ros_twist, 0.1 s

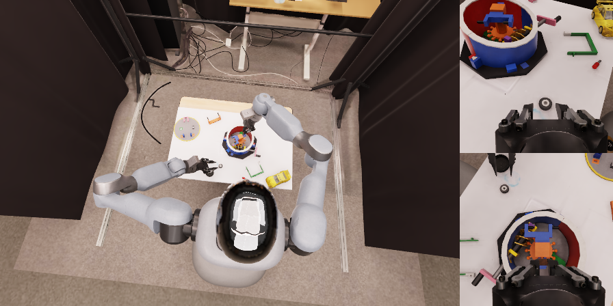R 549 -2 149, -12 22 -97, 88 48 0, 13. L 358 148 45, 30 -63 -72, -88 -47 4, 37. Camera -1 42 1400, 31 2 -95, 10 -99 1

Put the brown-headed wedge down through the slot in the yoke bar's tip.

right_twist: {linear: {x: -0.007, y: 0.011, z: -0.002}, angular: {x: 0.04, y: 0.02, z: -0.01}}
right_gripper: {position: 0.000}
left_twist: {linear: {x: 0.000, y: -0.023, z: -0.024}, angular: {x: -0.03, y: -0.04, z: -0.10}}
left_gripper: {position: 0.038}
